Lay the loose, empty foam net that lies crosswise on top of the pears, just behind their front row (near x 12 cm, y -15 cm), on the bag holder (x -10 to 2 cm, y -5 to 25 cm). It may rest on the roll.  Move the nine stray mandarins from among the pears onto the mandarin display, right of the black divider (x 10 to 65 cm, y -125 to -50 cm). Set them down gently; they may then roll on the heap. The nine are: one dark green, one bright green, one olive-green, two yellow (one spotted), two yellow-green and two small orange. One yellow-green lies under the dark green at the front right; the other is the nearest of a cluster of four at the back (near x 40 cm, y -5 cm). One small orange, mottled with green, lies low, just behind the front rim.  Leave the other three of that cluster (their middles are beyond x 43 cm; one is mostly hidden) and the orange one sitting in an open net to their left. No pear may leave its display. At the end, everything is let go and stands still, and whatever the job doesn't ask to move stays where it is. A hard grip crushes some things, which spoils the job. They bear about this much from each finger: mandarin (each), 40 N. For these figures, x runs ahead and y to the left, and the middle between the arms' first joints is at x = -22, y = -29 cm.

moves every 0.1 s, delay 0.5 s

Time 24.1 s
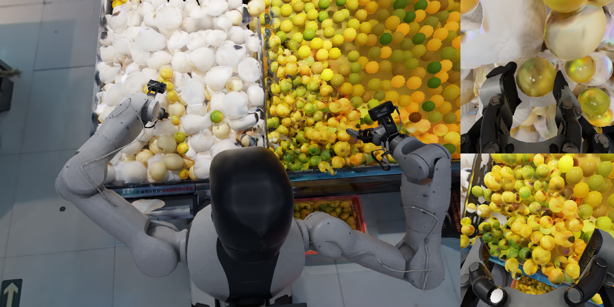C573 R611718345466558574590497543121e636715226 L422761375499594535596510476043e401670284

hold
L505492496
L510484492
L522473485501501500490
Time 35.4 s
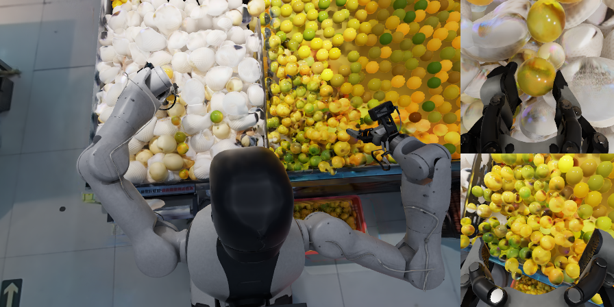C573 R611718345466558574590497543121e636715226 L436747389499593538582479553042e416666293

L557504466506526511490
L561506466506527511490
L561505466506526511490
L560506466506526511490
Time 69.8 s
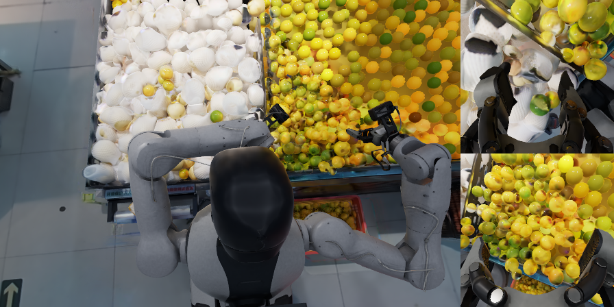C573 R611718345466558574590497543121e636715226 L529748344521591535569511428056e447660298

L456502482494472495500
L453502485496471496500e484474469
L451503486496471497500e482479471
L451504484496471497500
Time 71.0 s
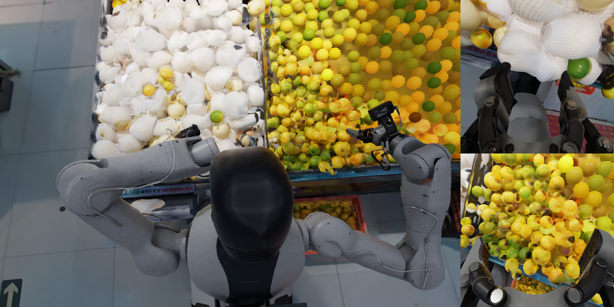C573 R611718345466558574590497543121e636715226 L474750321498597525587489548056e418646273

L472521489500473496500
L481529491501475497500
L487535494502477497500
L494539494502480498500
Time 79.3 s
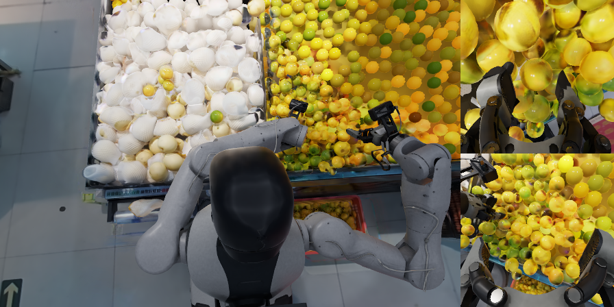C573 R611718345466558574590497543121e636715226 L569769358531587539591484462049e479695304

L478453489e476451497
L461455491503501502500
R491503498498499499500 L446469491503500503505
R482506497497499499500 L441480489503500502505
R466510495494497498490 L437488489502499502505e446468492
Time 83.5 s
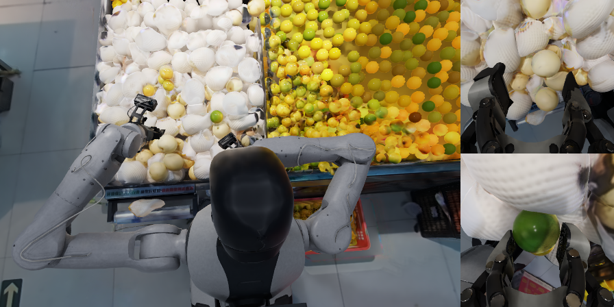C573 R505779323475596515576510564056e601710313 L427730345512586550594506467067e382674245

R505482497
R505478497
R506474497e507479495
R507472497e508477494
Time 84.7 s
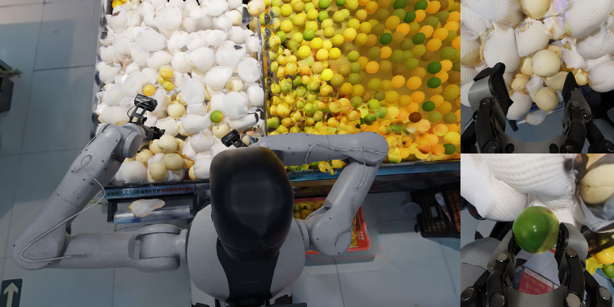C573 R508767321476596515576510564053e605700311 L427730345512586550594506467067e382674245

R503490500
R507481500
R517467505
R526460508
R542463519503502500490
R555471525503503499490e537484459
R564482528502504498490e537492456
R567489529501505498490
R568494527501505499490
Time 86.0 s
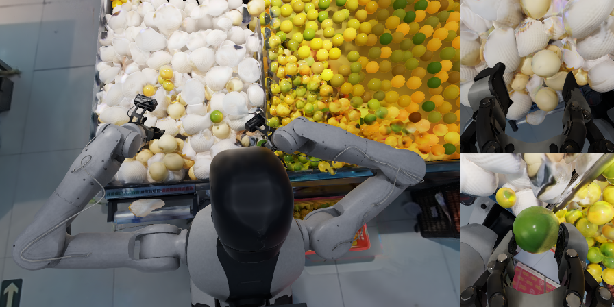C573 R534748331478596516576507565053e623691293 L427730345512586550594506467067e382674245

R570493514501505499490
R570494513501505499490
R570495512501504499490
R569498512501504499490
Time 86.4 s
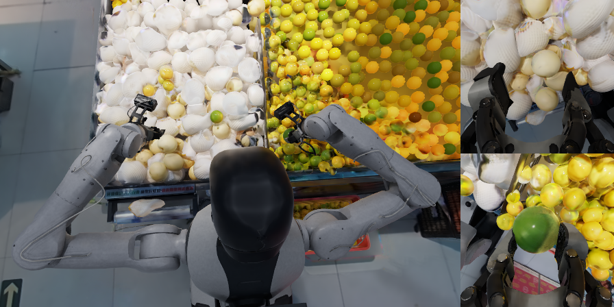C573 R560746340481597518578504562053e633696279 L427730345512586550594506467067e382674245

R567499513502505499490
R547520512501504499490
R526540510
R509544505
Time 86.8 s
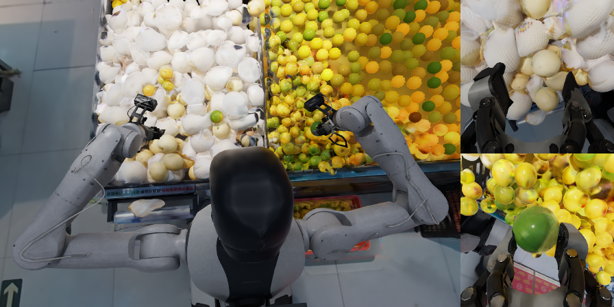C573 R587744347484597519580501560053e637699269 L427730345512586550594506467067e382674245

R502538502
R499528502
R499524501
R500514500
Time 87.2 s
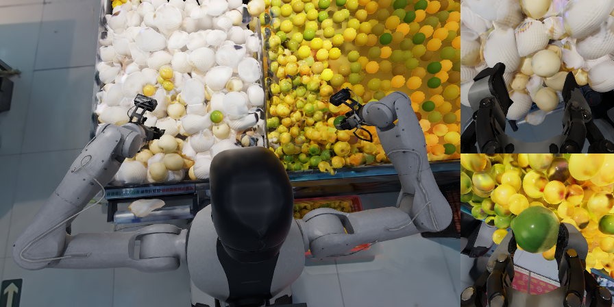C573 R609748353486596523582499557053e639699264 L427730345512586550594506467067e382674245

R501506499
R501502500
R501502500
R501502500
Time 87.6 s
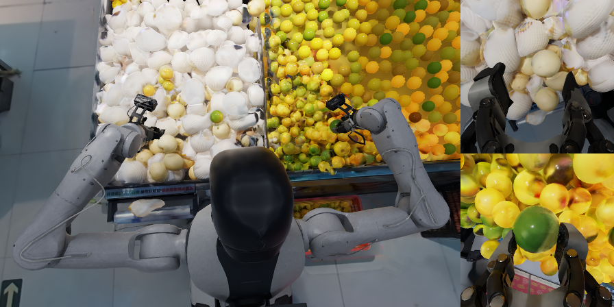C573 R609761355486597522583499556053e639701265 L427730345512586550594506467067e382674245

R501502500
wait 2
R501500500500500499514
R501499500500500500514
R500499499500500500511
hold
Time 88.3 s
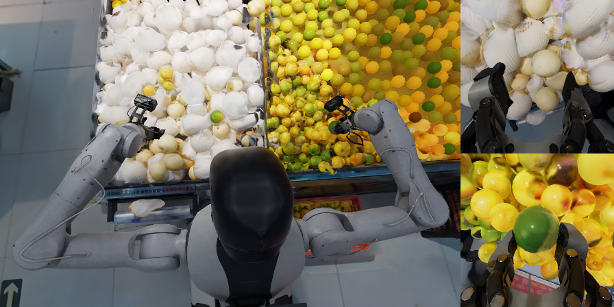C573 R609763355486597521582500557053e638701265 L427730345512586550594506467067e382674245

hold
hold
R501489498
R503479495
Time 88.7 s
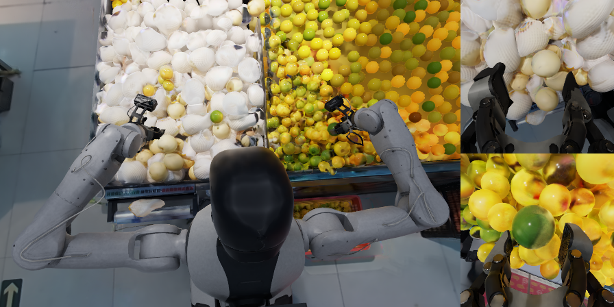C573 R610764355487597521583499556064e638701265 L427730345512586550594506467067e382674245

R502461495
R501449495
R477455495503497498500
R452468492504494495500
R435488488503491493495
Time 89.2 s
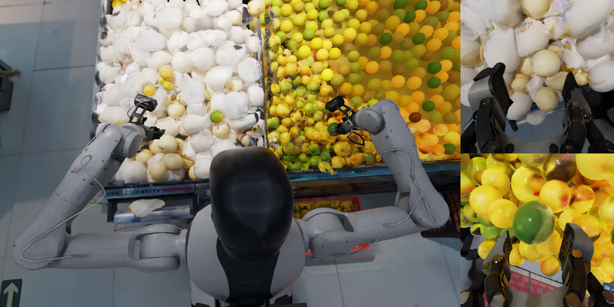C573 R610761354487597520583499556065e639701265 L427730345512586550594506467067e382674245

R432500489503491493495
R431507488503490493495
R431507487502490492500e481454523
R431508484502490492500e474448527
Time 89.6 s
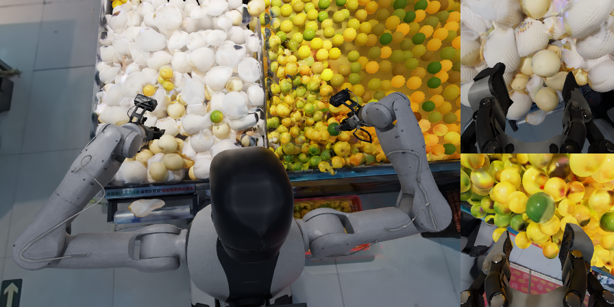C573 R605745351488597522582497557065e638699265 L427730345512586550594506467067e382674245

R435508482502491490500
R435509478502491491500
R434510475502490491500
R436512470502489492494
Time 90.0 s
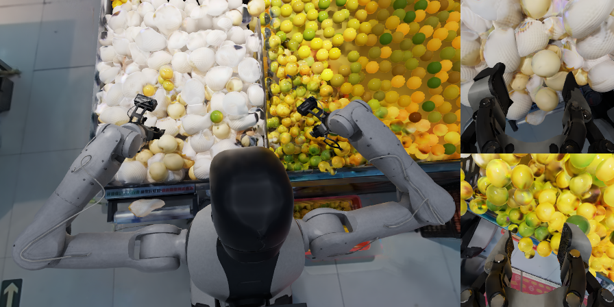C573 R578745346493596526575488565060e635689270 L427730345512586550594506467067e382674245

R437512467502489492494
R440514464502490492495
R440516463502490492500
R448527467501491493500
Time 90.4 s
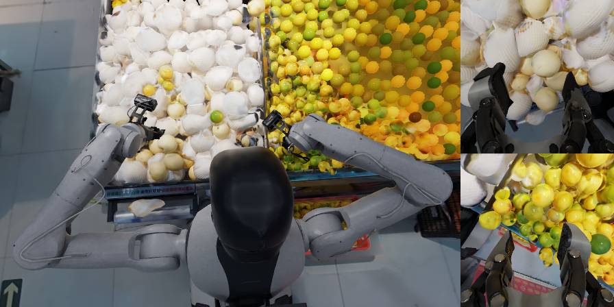C573 R552747337500595530566477571059e621671282 L427730345512586550594506467067e382674245

R453536473501493495500
R468542481500495496500
R478544488499496498500
R489537494
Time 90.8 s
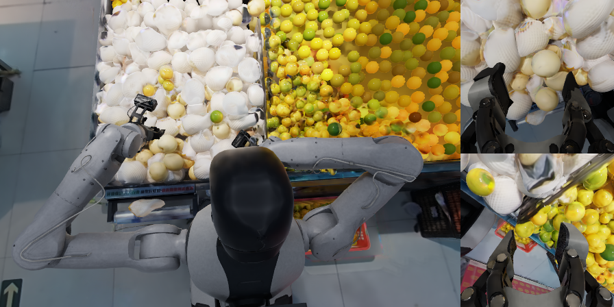C573 R528752324506594534555468577053e598661295 L427730345512586550594506467067e382674245

R495528496e476507506
R498514498e484498500
R501504501
hold
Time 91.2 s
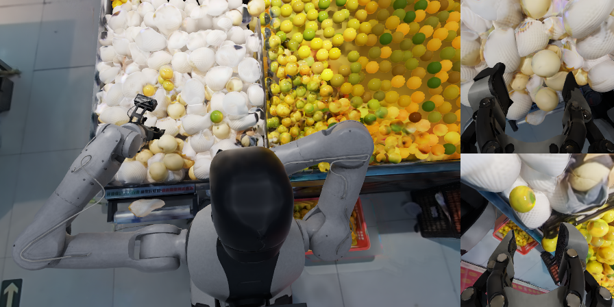C573 R512765315508592537547463580053e575663305 L427730345512586550594506467067e382674245

hold
hold
R500511505
R501522510
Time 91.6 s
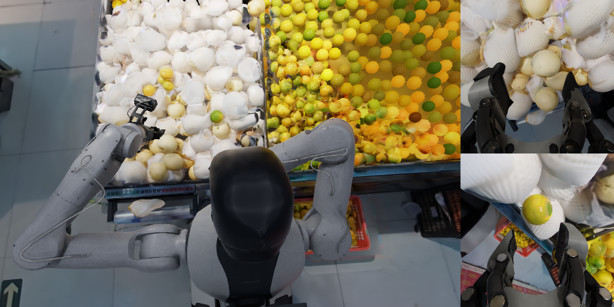C573 R510774313509593536546464581053e567667309 L427730345512586550594506467067e382674245

R504530511500501499500
R504531511e485511506
R503520506499500499495e486502501
R503509502500500499495
R501502502500500500475
R501502501500500500478
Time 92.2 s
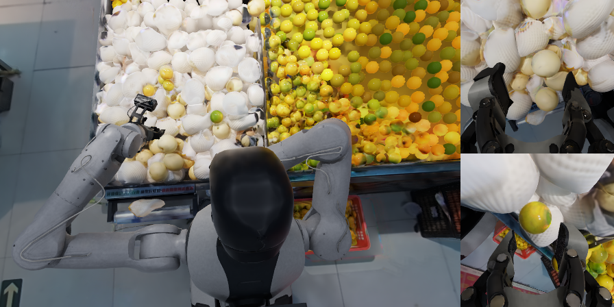C573 R510780316508592537546463581053e566669310 L427730345512586550594506467067e382674245

R501501501500501499483e491491494
R501500500500501499485e489488492
R501494498500499499485
R500489496500499500485
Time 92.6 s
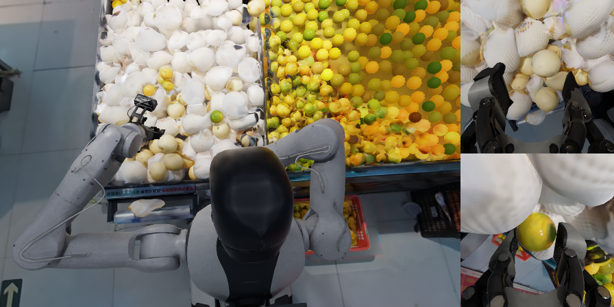C573 R511786319509593537546463581047e562671311 L427730345512586550594506467067e382674245

R498483493
R497479491e495475481
R496476491e494471477
R496473493
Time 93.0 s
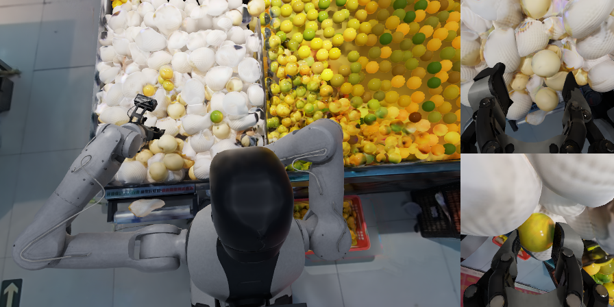C573 R511786319510593537547463581042e560668309 L427730345512586550594506467067e382674245

R498483494
R498494497
hold
hold
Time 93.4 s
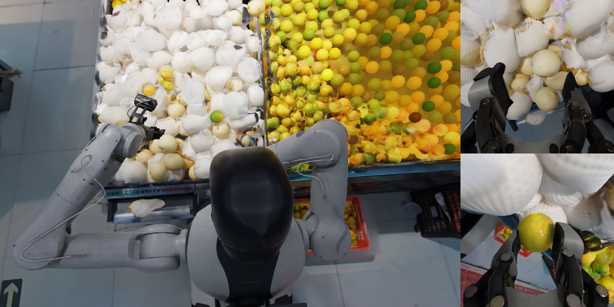C573 R511780316510593536547464581042e561663305 L427730345512586550594506467067e382674245

hold
hold
hold
hold
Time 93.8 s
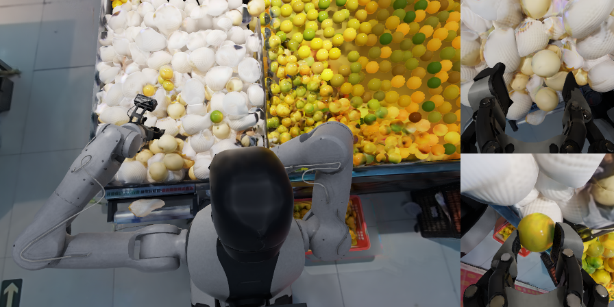C573 R510774314509592537546463581042e561658301 L427730345512586550594506467067e382674245

R502490500
R504481500
R511466504
R518455506501501501490e532471465
R532454519503503503490e548475462
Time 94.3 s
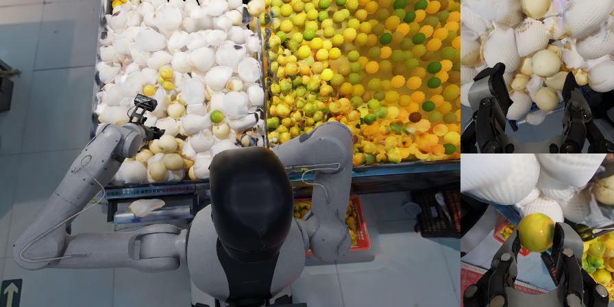C573 R510774314509593537546463581042e561658301 L427730345512586550594506467067e382674245

R545460528503504503490
R555473533502506504490
R558482535502506505490
R560489535501506505490
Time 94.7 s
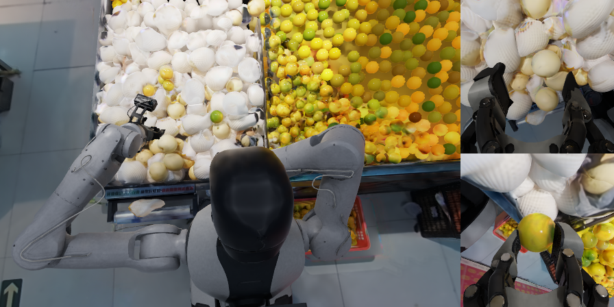C573 R513765314510593535546464582042e568652295 L427730345512586550594506467067e382674245

R560491535501506505490
R560494535501507505490e551525482
R560496535501507505490e547529484
R560502534501506506490
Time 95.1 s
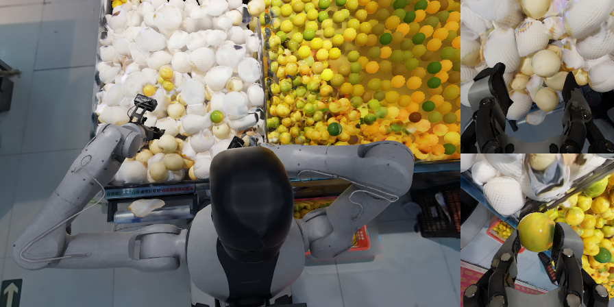C573 R530752326507592538550464579042e589647282 L427730345512586550594506467067e382674245

R561504534501506506490
R557512532501506505490
R553519533501506505490
R536534525500504503490e514525512
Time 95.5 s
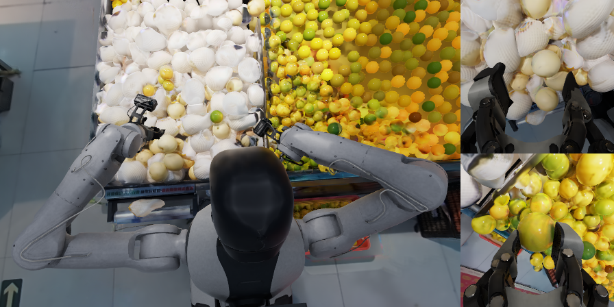C573 R553748341504592539556465575042e609654275 L427730345512586550594506467067e382674245

R522545520499503502490e508523521
R508544511
R504536508
R501527506
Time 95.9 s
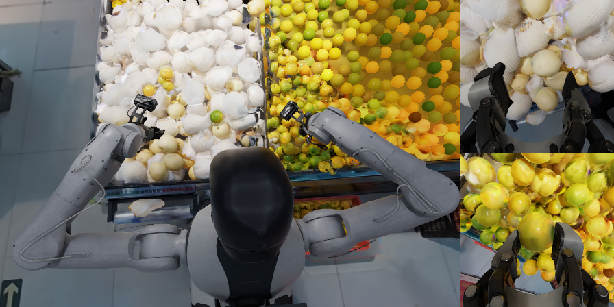C573 R575751356500591541562468571042e621664272 L427730345512586550594506467067e382674245

R500521504
R500511502
R501505501
hold
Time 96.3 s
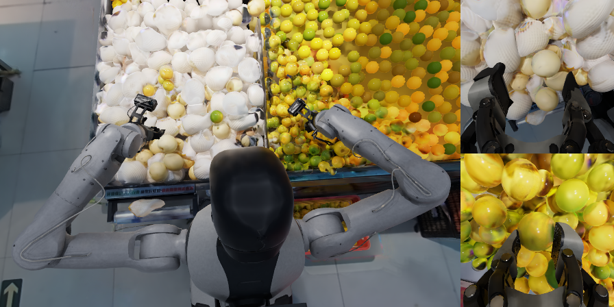C573 R582766364499591540565470570042e624672279 L427730345512586550594506467067e382674245

hold
hold
R501499500501500499514
R501499500501501499514
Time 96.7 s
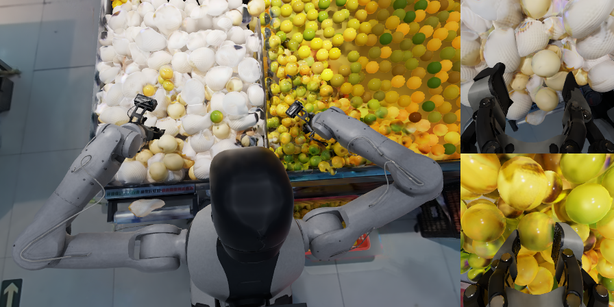C573 R582772365499592540565471570042e623673283 L427730345512586550594506467067e382674245

R500500499500500500511
R500500499
hold
hold
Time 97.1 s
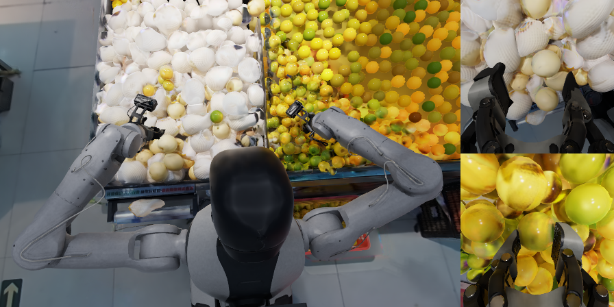C573 R582772365499592540565470570043e622673283 L427730345512586550594506467067e382674245

hold
R500491495
R500482491
R499465490
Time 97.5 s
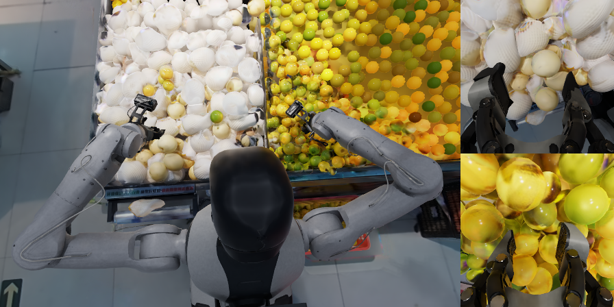C573 R582772365499592540565470570055e623673282 L427730345512586550594506467067e382674245

R499452489
R481451483502496498500
R463458475502493496500
R447473470502489494500e490484497
R441484471503487492500e483483508
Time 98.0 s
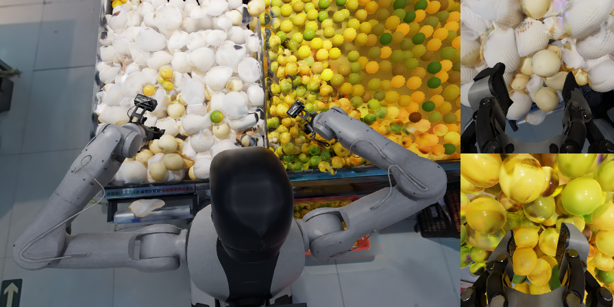C573 R583767363500592540566470569055e623672279 L427730345512586550594506467067e382674245

R435492475501486492500
R433493481501486491500
R432492490501486491500
R430493495501486491500
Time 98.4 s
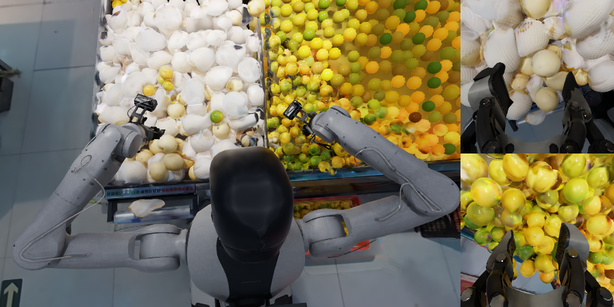C573 R574751354501591541561467572055e622666272 L427730345512586550594506467067e382674245

R431492503502487491500e442487535
R430492506502487491500e441493533
R429492508501487492500
R429492508501487492500
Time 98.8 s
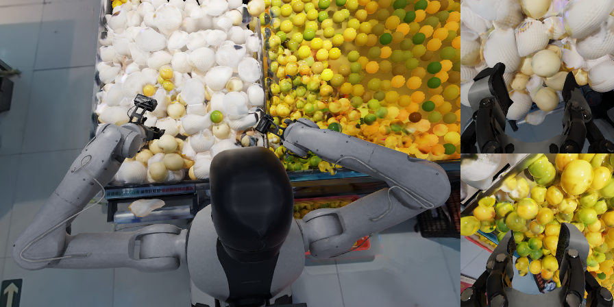C573 R549746344503590544544460580055e610657279 L427730345512586550594506467067e382674245

R431494510501487492505
R431496511501488492505
R441507520501490494500
R449517527501491495500e452528522
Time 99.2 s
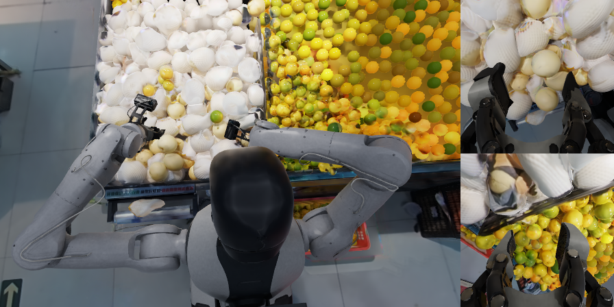C573 R523742345506588547525453585055e587651290 L427730345512586550594506467067e382674245

R468526530500495497500e467531523
R480531528
R491526523
R495519517
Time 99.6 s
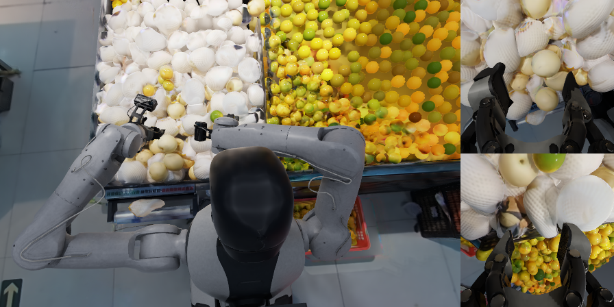C573 R496739349507586550505450586059e563653296 L427730345512586550594506467067e382674245

R497510508
R499505502e501507505
Re502505504
hold
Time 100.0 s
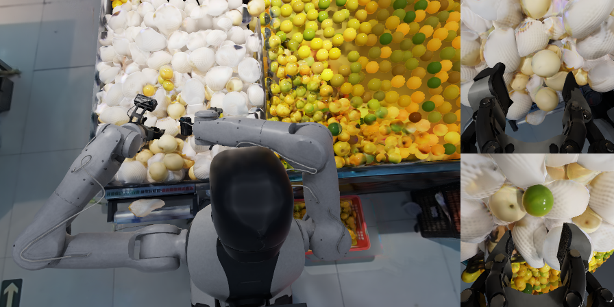C573 R484748360507586551499449586060e550663302 L427730345512586550594506467067e382674245

hold
hold
R500510506
R501521512
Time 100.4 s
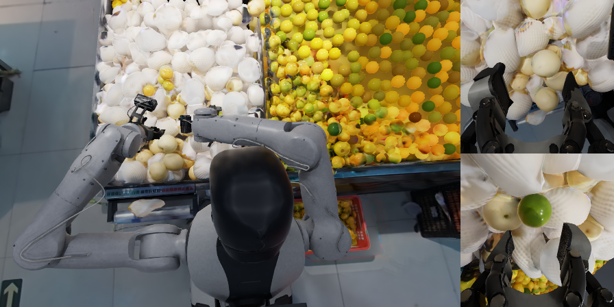C573 R483752363507586551498449586060e548667305 L427730345512586550594506467067e382674245

R503529514
R503530514
R502520509e501519511
R501510504e504514509
R499505500499500500472
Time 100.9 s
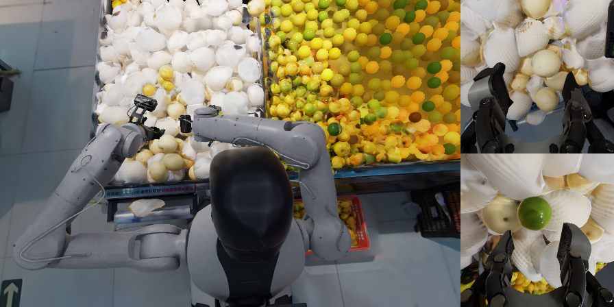C573 R483754365507586551498449586060e548669306 L427730345512586550594506467067e382674245

R500504499499500500472
R501501500500500500481
R501500500500500500483
R500495497500500500484e506503503
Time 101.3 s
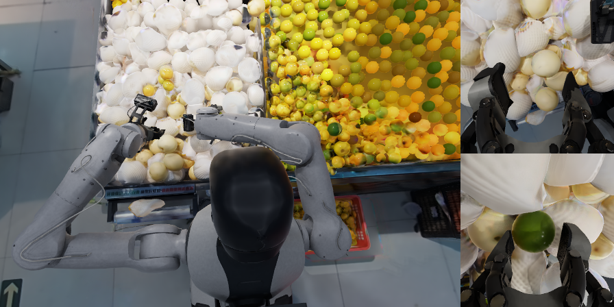C573 R484762370507585551498449586060e546675309 L427730345512586550594506467067e382674245

R500490495500500500484e507500502
R498485491
R498480489
R497476487
